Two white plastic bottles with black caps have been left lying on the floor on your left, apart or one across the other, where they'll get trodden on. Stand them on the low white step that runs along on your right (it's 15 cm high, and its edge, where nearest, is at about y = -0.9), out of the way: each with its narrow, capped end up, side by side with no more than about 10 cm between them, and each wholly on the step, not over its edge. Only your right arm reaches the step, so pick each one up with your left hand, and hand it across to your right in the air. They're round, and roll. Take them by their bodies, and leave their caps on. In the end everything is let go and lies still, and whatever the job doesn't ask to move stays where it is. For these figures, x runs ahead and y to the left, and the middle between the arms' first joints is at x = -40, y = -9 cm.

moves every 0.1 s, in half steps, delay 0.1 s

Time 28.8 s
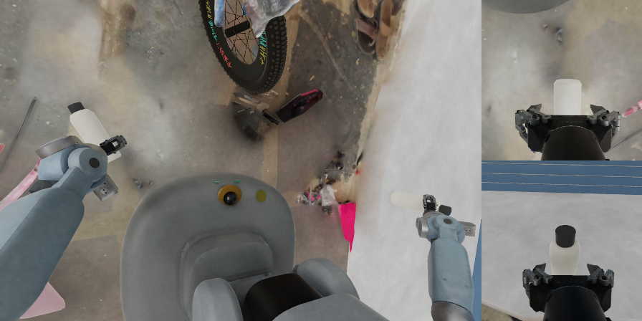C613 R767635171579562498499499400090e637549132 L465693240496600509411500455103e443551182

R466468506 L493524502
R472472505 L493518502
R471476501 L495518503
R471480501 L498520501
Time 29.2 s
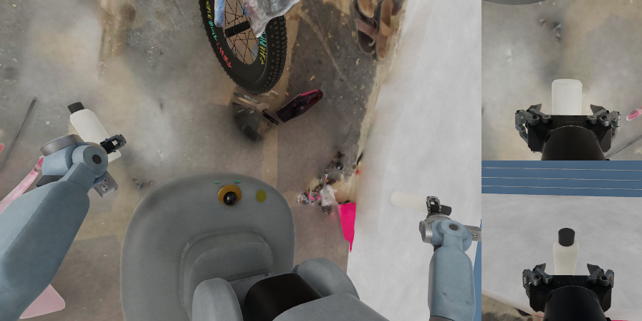C613 R760629172579561499499499400090e630548126 L464698240496600508411500455103e446553184

R479482503 L497516503
R482484499 L497512503
R484488498 L497508503
R486492497 L498508501
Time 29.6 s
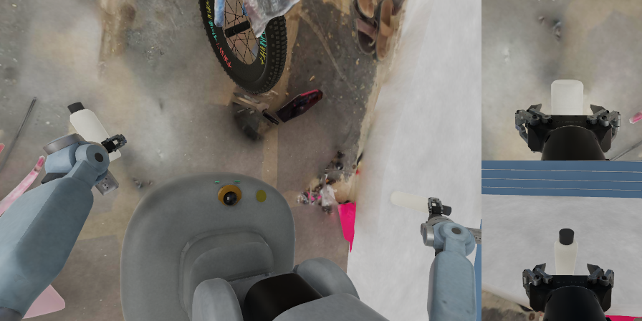C613 R755625172579561499499499400090e627547123 L464701241496600508411500455103e449554186

R490492499 L498506501
R490492498 L500506502
R490492498 L499506504
R488494497 L499506504
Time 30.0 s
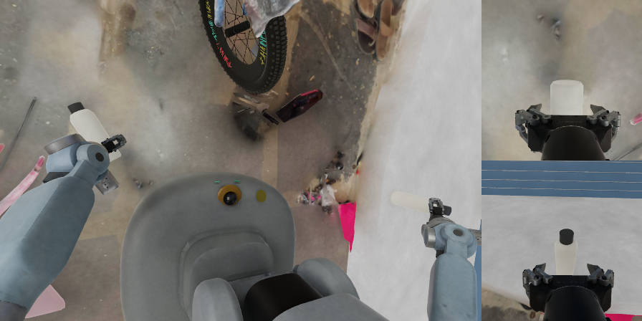C613 R754624172579561499500499400090e626547121 L464703240496600508411500455103e450555186

R490496498 L497504503
R495498497 L500502502500500500460
R499500498 L500500502500500500460
R499502496 L501500502500500500460
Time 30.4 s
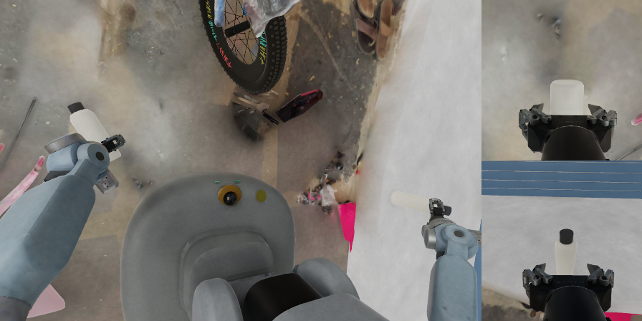C613 R753623173579561499500499400090e625547121 L463704241496600508411500455096e451555187

R499502498 L500500500500500500460
L502500500500500498460
L502500500500500498460
L500500500500500500460
